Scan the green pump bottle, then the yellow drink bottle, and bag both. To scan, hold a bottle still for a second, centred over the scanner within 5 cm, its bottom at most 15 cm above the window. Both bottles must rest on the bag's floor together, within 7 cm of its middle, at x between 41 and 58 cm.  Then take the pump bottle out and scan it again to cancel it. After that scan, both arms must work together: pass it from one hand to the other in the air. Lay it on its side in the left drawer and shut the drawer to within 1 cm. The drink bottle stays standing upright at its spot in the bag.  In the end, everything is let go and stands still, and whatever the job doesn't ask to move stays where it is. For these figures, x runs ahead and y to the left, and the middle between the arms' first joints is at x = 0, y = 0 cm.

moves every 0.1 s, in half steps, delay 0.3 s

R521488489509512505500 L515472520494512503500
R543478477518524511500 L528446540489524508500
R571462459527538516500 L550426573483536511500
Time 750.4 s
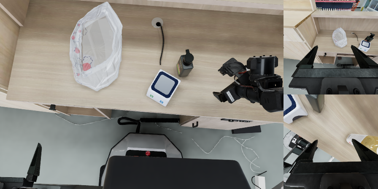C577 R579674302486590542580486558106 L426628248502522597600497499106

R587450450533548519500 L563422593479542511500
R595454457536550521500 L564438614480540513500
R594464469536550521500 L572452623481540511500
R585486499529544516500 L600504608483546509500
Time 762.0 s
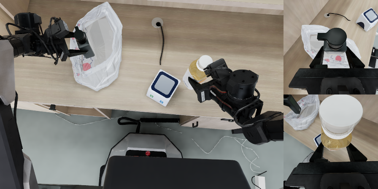C577 R545655304460559570587501549060 L450675339577555532539499408060

R439484495504486501490 L500534498
R470484503505494503490 L501522496
R487484506505498503490 L501510496
R497484507505500503490
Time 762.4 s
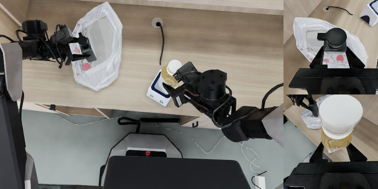C577 R526654301449559562578501563060 L450684340577555532538499408060

R497482507505500503490
R497482509505500503490
R497482509505500503490
R499484506505500503490
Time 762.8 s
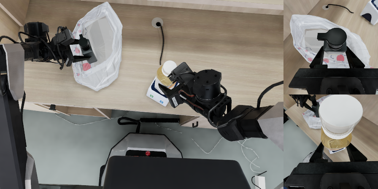C577 R524654300448560561577501564060 L450686340577555531538499408060

R501488504
R500492502
hold
hold
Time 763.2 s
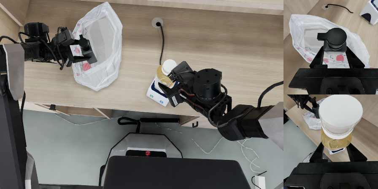C577 R523653301448558562577500564060 L450687339577555531538499408060

hold
hold
L500500500500502500521
L500500500500502500521
L498500502500500500518
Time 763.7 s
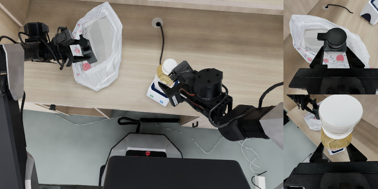C577 R523652301447558562577500564060 L450686339578555531538499407060

L498508498
L498508498
L500506498
L498504498
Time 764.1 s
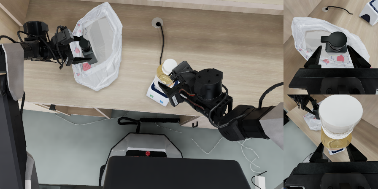C577 R523652301447558562576500564060 L450685340578554531537500407080

L474488488
L448470480
L439432471500502500500
L448406468502504502500
L503388469502512502500
L551382474502520502500
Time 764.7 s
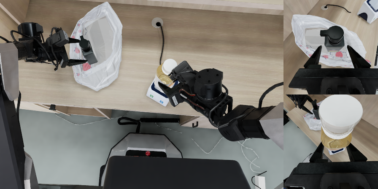C577 R523652301447558562576500564060 L446684337578555530536499407080

L589386472504526501500
L603394470504526501500
L608404465502526502508
L612412463502526500508
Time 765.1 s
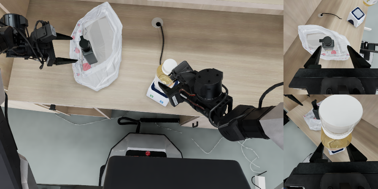C577 R523652301447558562576500564060 L446663330580556522528498404080

R485500510500484500490 L614418462502524500510
R472500518500468500490 L614422462502524502506
R459500535500454500490 L600430466504522501507
R454506540500442498490 L586438470502520500500
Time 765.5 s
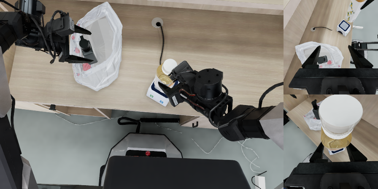C577 R523652301445558561575501566060 L466646323582557509511499401088

R450508544498440498490 L559456479502514500500
R452510546498444498490 L545470487502510500500
R457512539498450500490 L523490492
R460514532496456499490 L512498496
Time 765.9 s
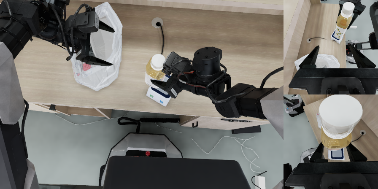C577 R514651305427557537545500589060 L484634317582558498498501400096

R471516521493468497490
R478514516494478499490
R489514506496488499490
R494512501
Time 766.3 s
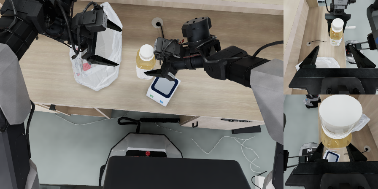C577 R506651312418557511513499599060 L488631315582558496494501400096

R499508496
R499504496
R499504496
R499504496
